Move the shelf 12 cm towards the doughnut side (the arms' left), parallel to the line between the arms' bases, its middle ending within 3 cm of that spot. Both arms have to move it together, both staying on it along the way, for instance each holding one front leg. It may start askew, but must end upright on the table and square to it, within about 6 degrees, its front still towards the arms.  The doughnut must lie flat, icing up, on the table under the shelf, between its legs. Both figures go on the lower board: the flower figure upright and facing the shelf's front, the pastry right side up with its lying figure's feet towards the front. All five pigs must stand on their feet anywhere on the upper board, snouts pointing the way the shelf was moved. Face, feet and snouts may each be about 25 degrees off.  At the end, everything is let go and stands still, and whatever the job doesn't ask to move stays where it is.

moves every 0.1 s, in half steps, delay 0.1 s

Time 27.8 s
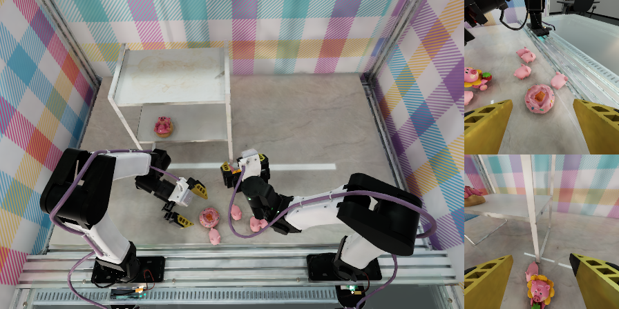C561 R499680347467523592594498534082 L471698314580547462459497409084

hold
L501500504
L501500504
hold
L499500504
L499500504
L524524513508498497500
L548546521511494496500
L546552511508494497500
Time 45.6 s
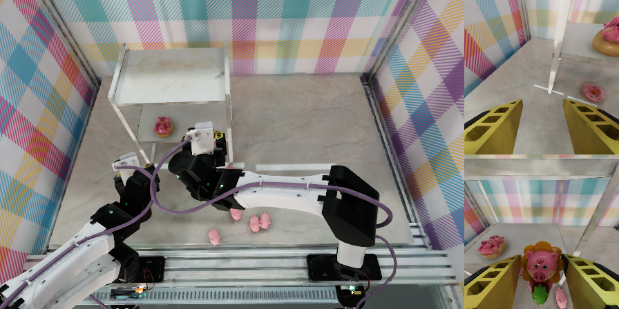C561 R475655354492520598600496508057 L422680341469545584594499535055

R464506523499490504490
R465504516499490504490
R467504516499490504490
R467504516499490504490
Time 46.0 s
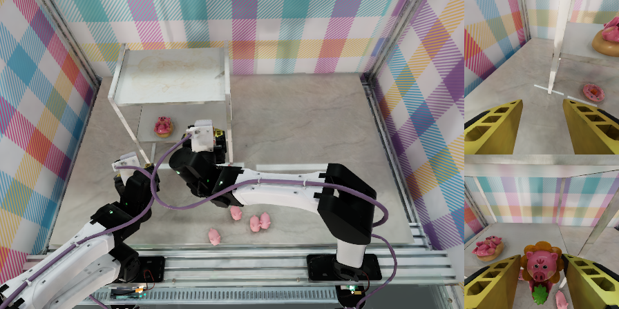C561 R474655356492521598600496509057 L422680341469545584594499535055

R467504516499490504490
R473506514499492504490
R484504510
R491500505
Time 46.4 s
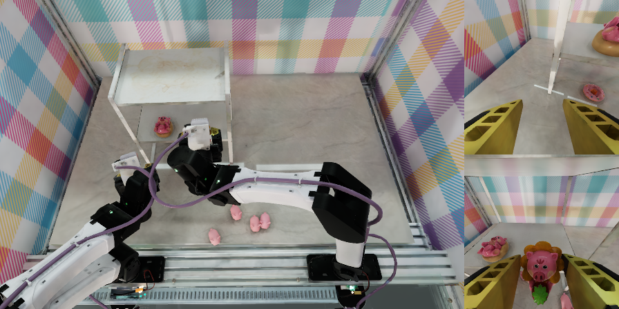C561 R471656357489521597599497512057 L422680341469545584594499535055

R497498503
hold
hold
hold
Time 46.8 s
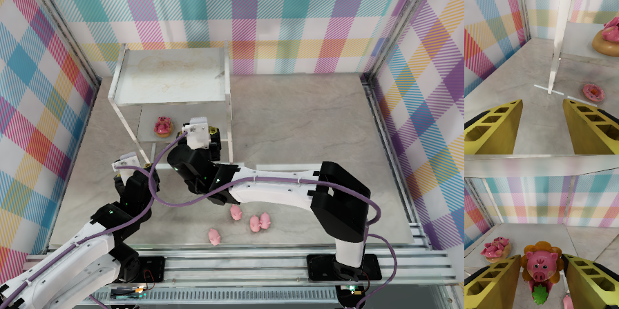C561 R470656358487521597599499513057 L422680341469545584594499535055

hold
R499510509
R498516518497500499490
R497524527
R498526530496498499490
R497522533494498500490
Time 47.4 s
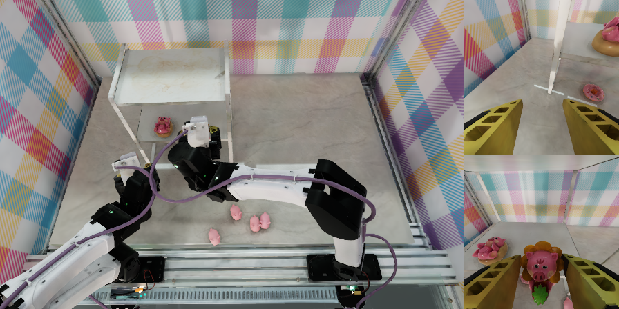C561 R470660362488522597599498512057 L422680341469545584594499535055

R495516534494498500490
R494508532
R495510529
R495512523
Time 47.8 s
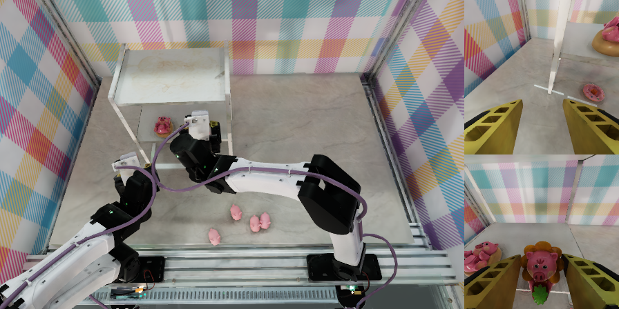C561 R470661367488523596599499512057 L422680341469545584594499535055

R497512520
R496510514
R498506511
R498502505
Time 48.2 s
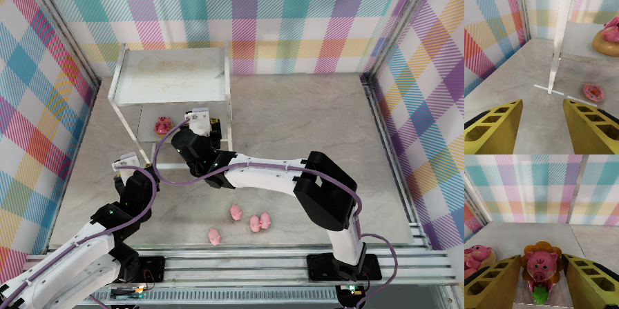C561 R470663371488525596599498512057 L422680341469545584594499535055

hold
hold
hold
hold
R498500501500500500516
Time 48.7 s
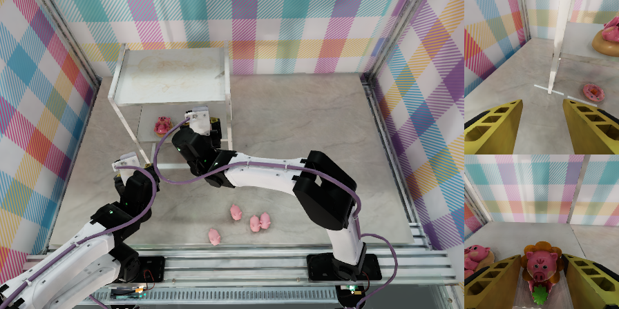C561 R470663371488525596599498513057 L422680341469545584594499535055

R498498501500502500516
R498500501500502500514
R500504500
R503510497
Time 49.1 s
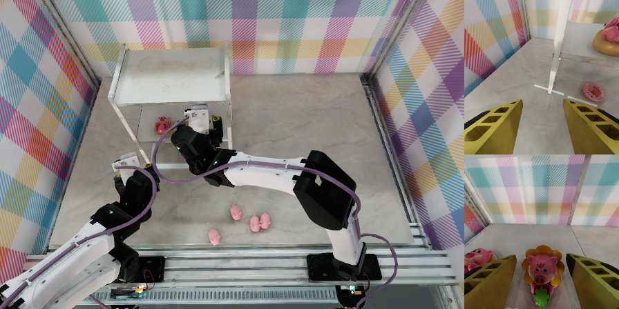C561 R469661372488524596599499513072 L422680341469545584594499535055

R503510497
R507506485
R512504475497504499500
R513502457497502499500
R512500437497500497500
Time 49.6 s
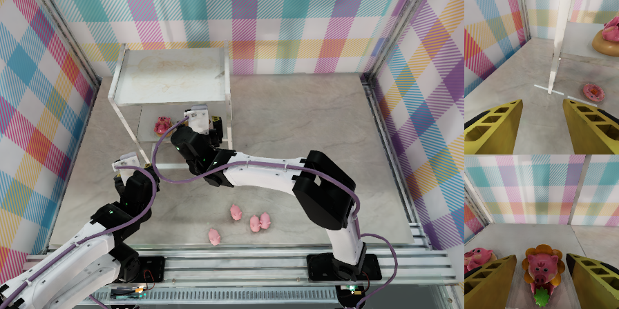C561 R469662371488525596599499513072 L422680341469545584594499535055

R505492424495484498500
R504472422494470500500
R506458428491454503500
R500454432488440502500
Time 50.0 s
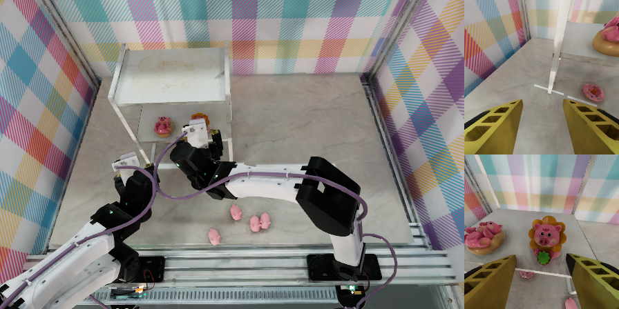C561 R469667361481530594598495521072 L422680341469545584594499535055

R503462429485430499500
R505472424483424495500
R519478421483422493500
R530484417481422490500
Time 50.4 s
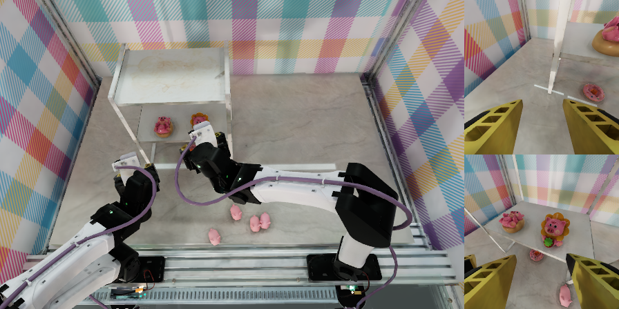C561 R470663352454538581587497550072 L422680341469545584594499535055

R549488411483420487500
R562490404482416485500
R580492406483418487500 L512500498499494498500
R589490409485420488500 L521500495501488496500
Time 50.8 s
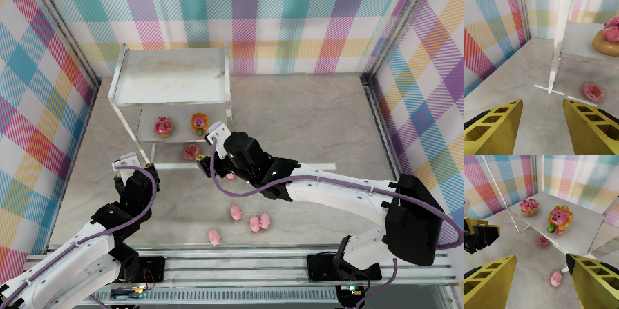C561 R480660344434547559566499575072 L422680341469545584594499535055

R597492413488422491500 L552494497501486496500
R601496414489424493500 L573478502502484495500
R604496417491428499500 L597462511508484493500
R609494417492430503500 L605460510508482493500
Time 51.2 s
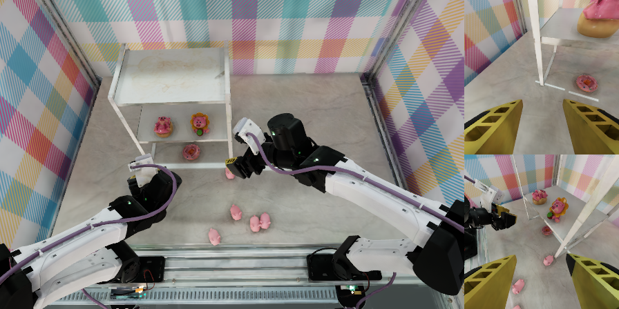C561 R500656340422552534540501592072 L435684340468551580594503535055

R607490424494438508500 L614466505509482495500
R602484428496442514500 L619470501509482497500
R587470440500450519500 L621482494509482501500
R574456451504456524500 L619490488510482503500
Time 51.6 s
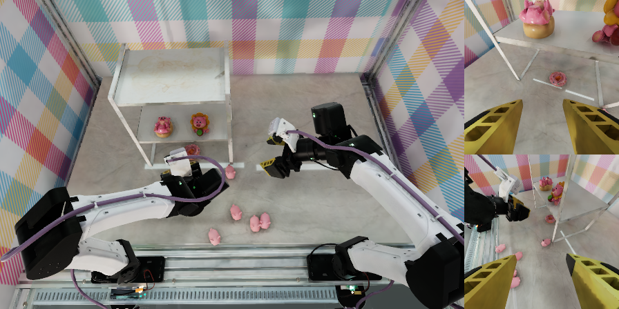C561 R518657338418553520526503597072 L456682342468552579593500538055

R556462459504464522500 L620502486510484505500
R544474463499470522500 L619512484510484505500
R534476463497474520500 L609528496508484506500
R529474467497480520500 L598542508508484506500
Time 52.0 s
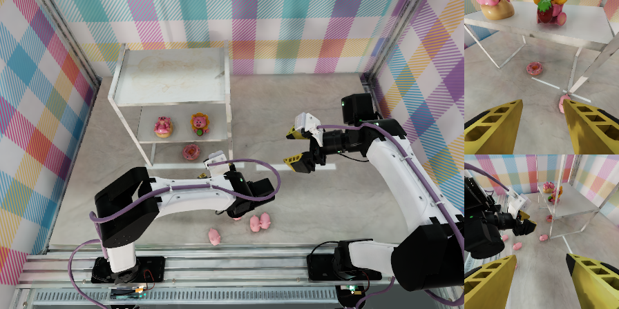C561 R531654340414549513515500599072 L482686341464552578590498543055

R524472477498486518500 L564552524506484506500
R522472484497494516500 L539558533505486507500
R509472482497494516500 L504542530503490509500
R498474475495496515500 L484528527502494512500
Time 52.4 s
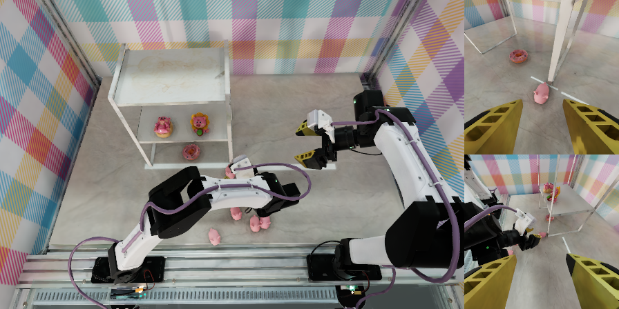C561 R538653342413548512512498599072 L496698344460550576587496549055

R490476472493494515500 L478510521501496510500
R488476472493496515500 L486502514501500510500
R489476474493496515500 L489502506502502512500
R490476476493496515500 L489502504500502513500
